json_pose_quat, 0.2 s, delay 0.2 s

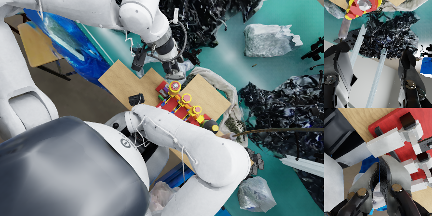R 198 28 127, 0 1 -100, 86 -51 0, 0. L 411 50 416, 6 -54 -84, 81 52 -27, 58. Camera 241 -31 985, 6 6 -100, 69 -73 0
{"right": {"position": [0.198, 0.028, 0.127], "rotation": [0.002, -0.869, -0.495, -0.002], "gripper": 0.000}, "left": {"position": [0.411, 0.050, 0.416], "rotation": [0.152, 0.431, 0.858, -0.236], "gripper": 0.058}}

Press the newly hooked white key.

{"right": {"position": [0.198, 0.014, 0.146], "rotation": [0.002, -0.868, -0.496, 0.000], "gripper": 0.050}}
